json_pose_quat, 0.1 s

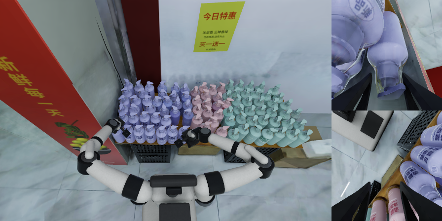R 293 -118 240, -7 12 -99, 87 50 0, 48. L 439 377 196, 23 31 -92, -80 60 0, 49. Camera -126 30 1308, 53 -1 -85, -2 -100 0
{"right": {"position": [0.293, -0.118, 0.240], "rotation": [0.059, -0.498, -0.864, -0.034], "gripper": 0.048}, "left": {"position": [0.439, 0.377, 0.196], "rotation": [0.174, -0.441, 0.876, 0.090], "gripper": 0.049}}

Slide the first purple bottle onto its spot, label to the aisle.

{"right": {"gripper": 0.049}, "left": {"position": [0.439, 0.378, 0.197], "rotation": [0.176, -0.441, 0.876, 0.090], "gripper": 0.048}}
